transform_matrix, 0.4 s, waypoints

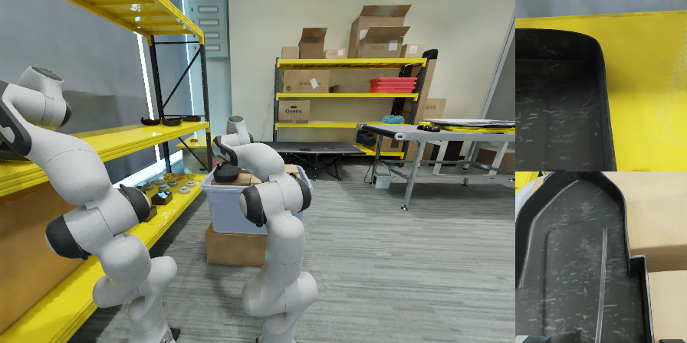R 554 6 635, 51 15 -85, 1 -99 -17, 49. L 85 667 820, -2 70 -72, 100 -2 -5, 44. Camera -520 -225 943, 94 9 -32, 10 -100 0
right matrix: 0.860 0.014 0.510 0.554 -0.073 -0.986 0.150 0.006 0.505 -0.166 -0.847 0.635; gripper: 0.049
left matrix: 0.049 0.999 -0.022 0.085 0.719 -0.020 0.695 0.667 0.694 -0.050 -0.719 0.820; gripper: 0.044

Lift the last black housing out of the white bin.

right matrix: 0.844 0.031 0.536 0.571 -0.062 -0.986 0.155 -0.020 0.533 -0.164 -0.830 0.586; gripper: 0.051
left matrix: 0.048 0.999 -0.021 0.086 0.725 -0.020 0.689 0.648 0.687 -0.048 -0.725 0.844; gripper: 0.043
